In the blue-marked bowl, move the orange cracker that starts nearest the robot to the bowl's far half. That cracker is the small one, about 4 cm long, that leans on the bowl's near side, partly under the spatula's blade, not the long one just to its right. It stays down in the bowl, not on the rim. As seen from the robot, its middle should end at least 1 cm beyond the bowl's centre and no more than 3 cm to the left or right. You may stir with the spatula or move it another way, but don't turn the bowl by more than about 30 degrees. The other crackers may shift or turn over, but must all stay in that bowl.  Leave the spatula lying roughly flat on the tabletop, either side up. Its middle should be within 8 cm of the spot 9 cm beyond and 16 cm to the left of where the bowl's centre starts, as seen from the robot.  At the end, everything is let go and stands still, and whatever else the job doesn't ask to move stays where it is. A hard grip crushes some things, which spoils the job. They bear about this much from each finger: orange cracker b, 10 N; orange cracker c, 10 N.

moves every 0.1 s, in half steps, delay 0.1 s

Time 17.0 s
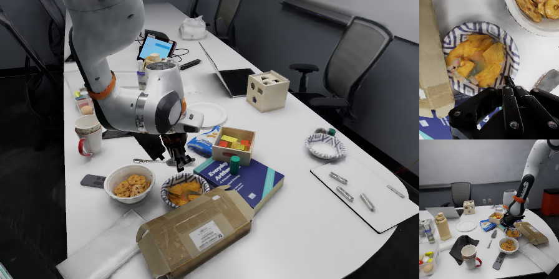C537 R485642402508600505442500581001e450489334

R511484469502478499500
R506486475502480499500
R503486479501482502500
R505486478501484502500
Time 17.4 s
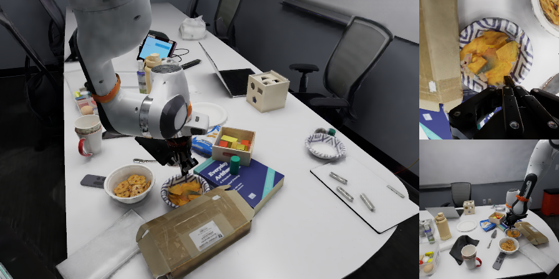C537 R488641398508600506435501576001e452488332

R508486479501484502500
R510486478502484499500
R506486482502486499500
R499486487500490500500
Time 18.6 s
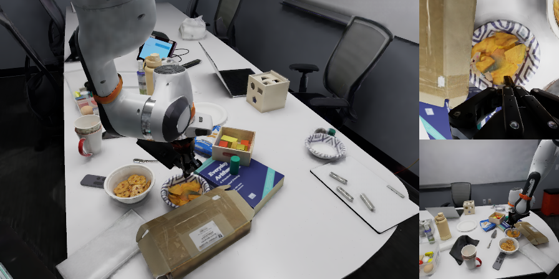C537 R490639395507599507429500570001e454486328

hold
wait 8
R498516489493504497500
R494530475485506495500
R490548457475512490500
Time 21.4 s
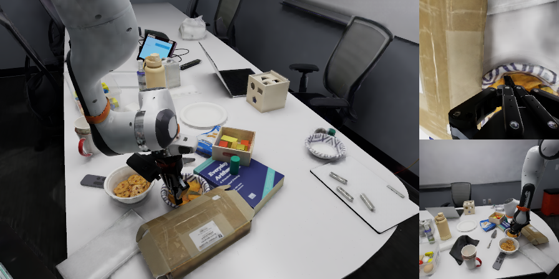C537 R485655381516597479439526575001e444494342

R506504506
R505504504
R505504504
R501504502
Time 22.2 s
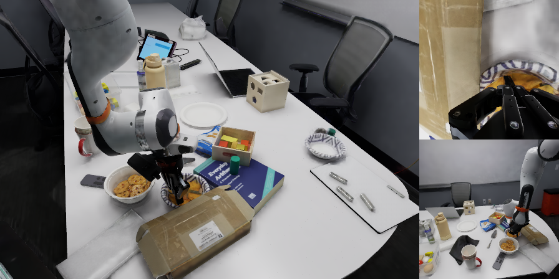C537 R485656382517596478441528575001e443496343

hold
R497502502502504503500
R494502506506508506500
R492504510510510508500
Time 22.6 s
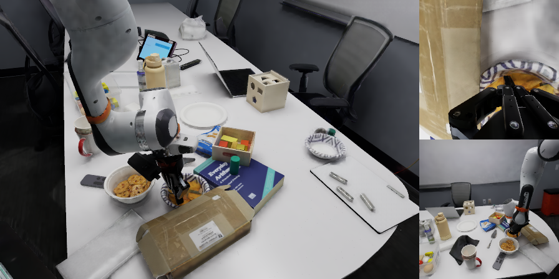C537 R485656382516596478442527577001e444496343

R488506515512512509500
R487506520516514511500
R486508523519514512500
R486506523519516512500
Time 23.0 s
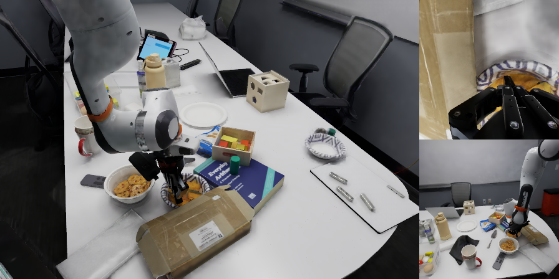C537 R484656383512597480447523581001e445496343

R486506523521516511500
R486506523521518511500
R485504521521520511500
R486504518519528507500
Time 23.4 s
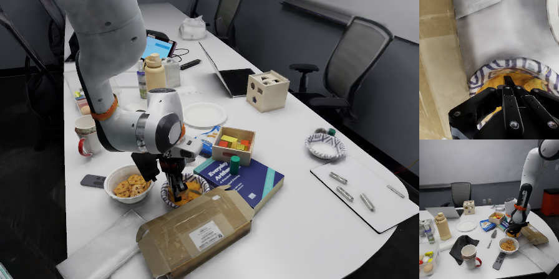C537 R483657386506599487455514588001e449496341

R484502517518534506500
R486502518517540504500
R484502519517544504500
R486502518514546503500
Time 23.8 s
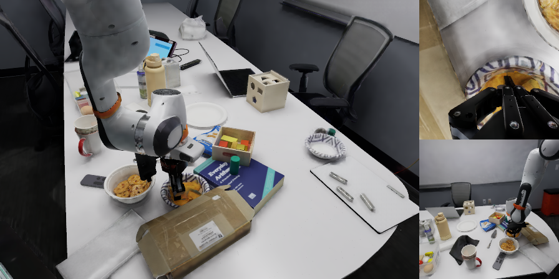C537 R482657388502600491472509596001e450496341

R487502517514546503500
R490502518513548502500
R491504520512548500500
R493504519512546500500
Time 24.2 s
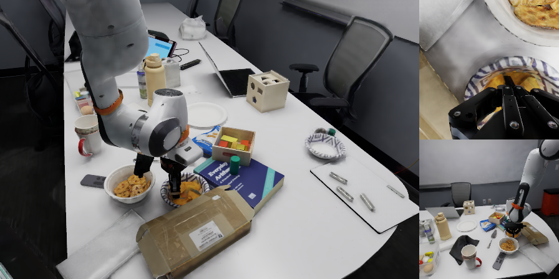C537 R481657389500600494496506600001e450496341

R494504520511546498500
R494502520511538498500
R496502519510530496500
R498502515508518497500
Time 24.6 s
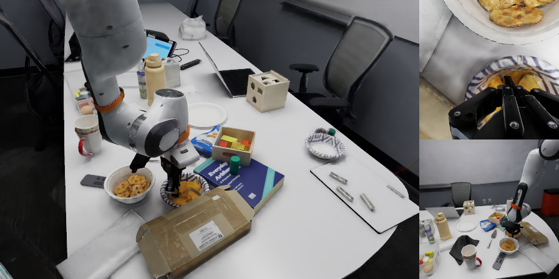C537 R481657391499600497514504599001e450496341

R500502512508510497500
R503502508505504497500
R503502508505502497500
R503502508505502497500
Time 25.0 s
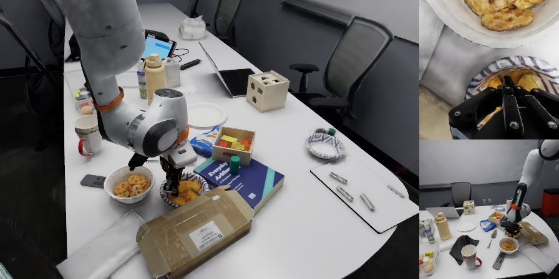C537 R480658392499600498520502598001e449497342

R501502506
hold
hold
hold
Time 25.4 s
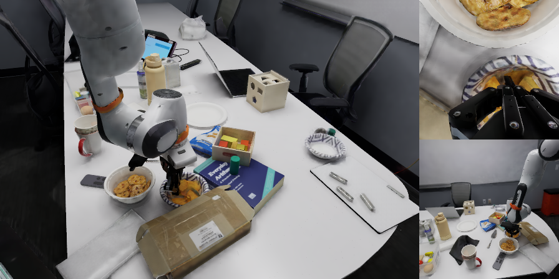C537 R481658393500600500521500598001e449497342

hold
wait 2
R499500498501496502500
R498500497503494501500
R500500496504486500500
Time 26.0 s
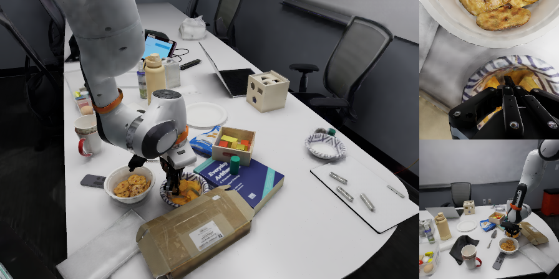C537 R481658393500600500521500598001e449497342

R499498494507478500500
R497498492507472500500
R496498490506468501500
R495498489506466501500
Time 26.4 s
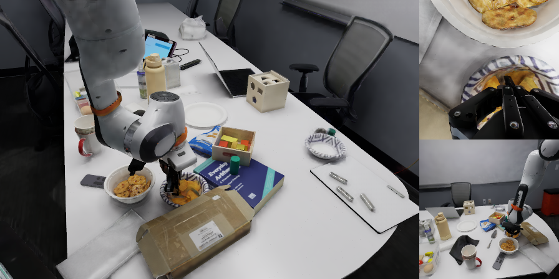C537 R481658392501600504511496599001e451497341

R495498489504464502500
R495500489504468502500
R495500489502470503500
R499500491499472503500
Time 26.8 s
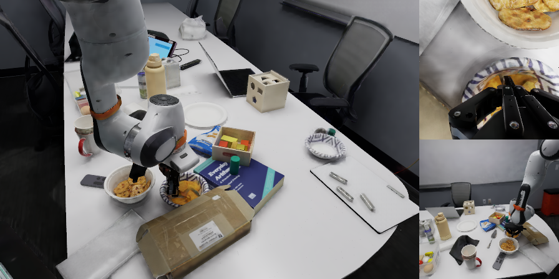C537 R480659391500600505497495600001e453497340

R502498492498472501500
R505496492496474500500
R504496491496478500500
R504496491496484500500
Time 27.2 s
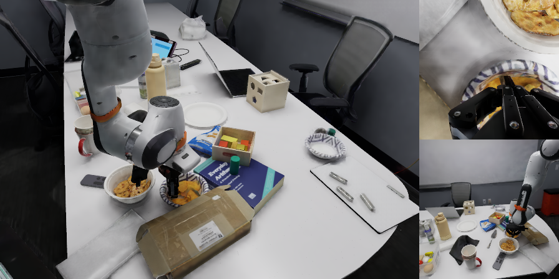C537 R480659391500600505488495599001e454497339

R505496490496488500500
R506496491496492500500
R506496491497492502500
R506496491497494502500
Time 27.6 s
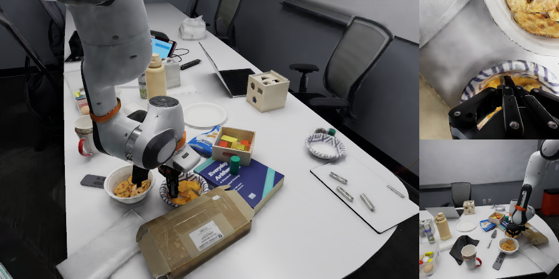C537 R480659391500600505485495599001e454497339

R506496491497494502500
R505496492
R501496494
R501496497
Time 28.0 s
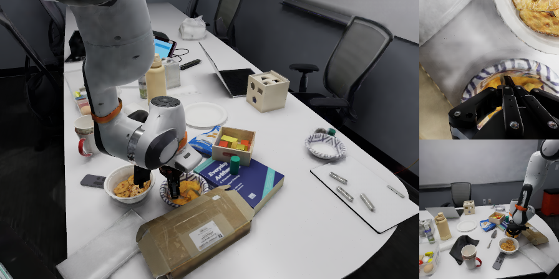C537 R480659390499600504482496598001e455497338

R499496498
R497496499
R498496501
R498496501
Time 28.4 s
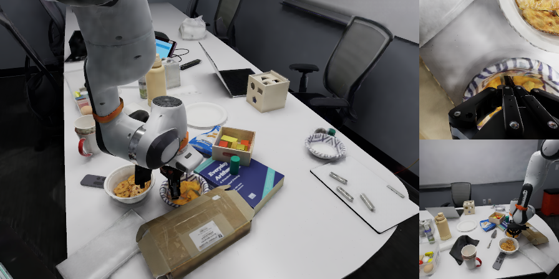C537 R481659390499600503482496598001e456497338

R498496501
R498496501
R498496501
R498496501
R498496501
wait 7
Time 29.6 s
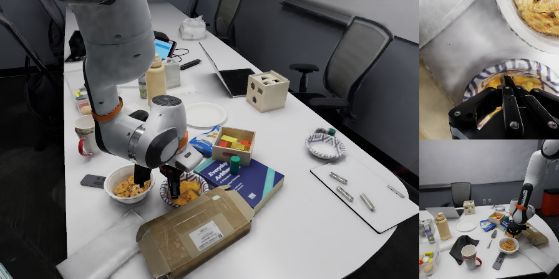C537 R480658390499600504482496598001e455497338

hold
R500502504500504500500
R500504504500508500500
R500504507500514500500
R501506509500518500500
R500506512500526500500
R498506515499532498500
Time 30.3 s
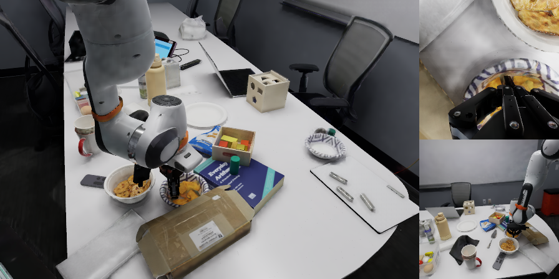C537 R480658390499600504488496599001e455497338

R497506518499536498500
R499506522499538498500
R504506521499538498500
R507506519499540498500
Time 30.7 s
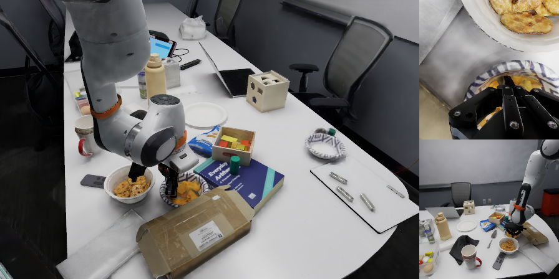C537 R479658391499600504505496600001e453497339

R509508518499540498500
R508508516498540497500
R508508516498540497500
R507510519499540498500
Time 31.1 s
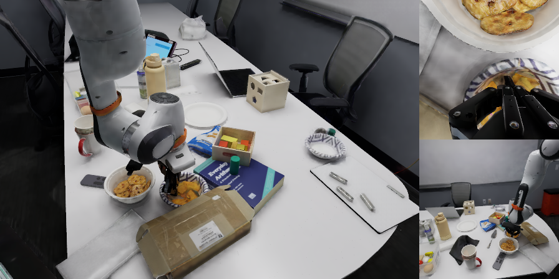C537 R479658392500600504522496597001e451497341

R507510519499538498500
R509512518497538499500
R511512514497530499500
R511512514499524498500
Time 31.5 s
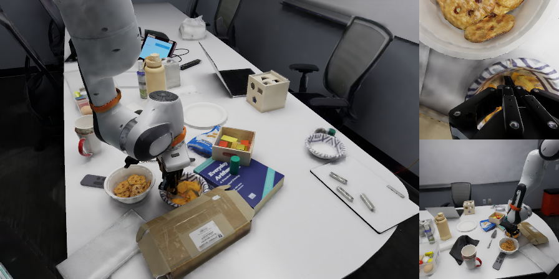C537 R479657394500600504539496592001e448497342

R510514513499516498500
R509514511499510498500
R508516509499506498500
R506516510499506498500
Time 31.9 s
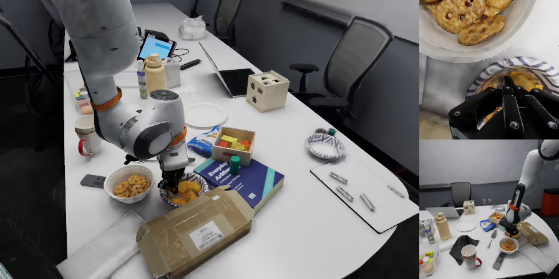C537 R480657394500600504545496589001e448497343

R506516510
R505514508
R504512507
R503510505
